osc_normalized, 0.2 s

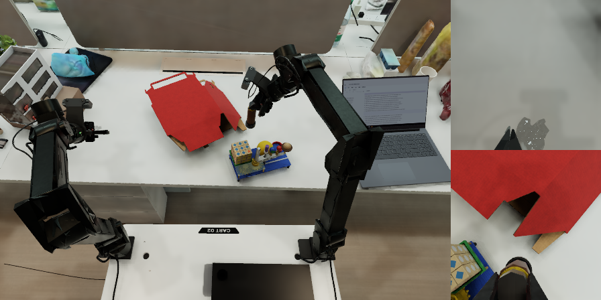R 405 -97 209, 20 54 -82, 94 -34 0, 22. L 329 421 162, 64 -1 -77, -1 -100 0, 0. Camera -177 4 869, 53 -1 -85, 0 -100 2

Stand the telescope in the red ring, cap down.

[-0.004, -0.089, -0.028, 0.004, -0.006, 0.014, 0.80, 0.000, 0.000, 0.000, 0.000, 0.000, 0.000, 1.00]
